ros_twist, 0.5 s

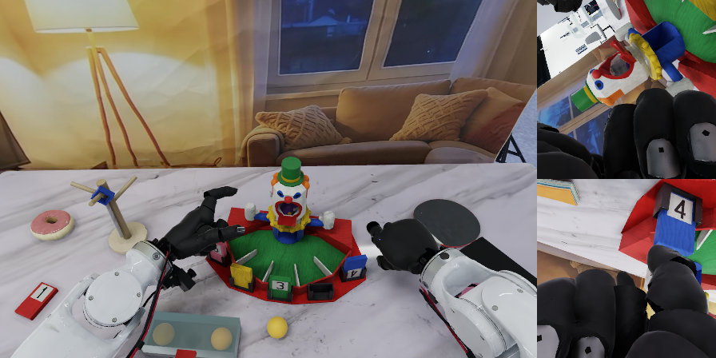R 482 -227 118, 32 20 -92, -95 7 -32, 28, tips -58 -111 191, -45 -147 200, -50 -116 104, -25 -109 113, -14 -106 107. L 497 60 171, 14 -99 -7, 97 15 -20, 95, tips -61 82 210, -48 201 215, -23 116 122, -2 109 119, 11 106 111. Camera 82 -8 695, 72 1 -69, 0 -100 -1

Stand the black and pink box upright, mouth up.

right_twist: {linear: {x: -0.022, y: -0.082, z: -0.043}, angular: {x: -1.11, y: -0.08, z: 0.16}}
right_gripper: {position: 0.028}
right_thumb: {thumb_x: 0.000, thumb_y: 0.000, thumb_z: 0.000}
right_index: {index_x: 0.000, index_y: 0.000, index_z: 0.000}
right_middle: {middle_x: 0.000, middle_y: 0.000, middle_z: 0.000}
right_ring: {ring_x: 0.000, ring_y: 0.000, ring_z: 0.000}
right_little: {little_x: 0.000, little_y: 0.000, little_z: 0.000}
left_twist: {linear: {x: 0.000, y: 0.000, z: 0.000}, angular: {x: 0.00, y: 0.00, z: 0.00}}
left_gripper: {position: 0.095}
left_thumb: {thumb_x: 0.000, thumb_y: 0.000, thumb_z: 0.000}
left_index: {index_x: 0.000, index_y: 0.000, index_z: 0.000}
left_middle: {middle_x: 0.000, middle_y: 0.000, middle_z: 0.000}
left_ring: {ring_x: 0.000, ring_y: 0.000, ring_z: 0.000}
left_little: {little_x: 0.000, little_y: 0.000, little_z: 0.000}
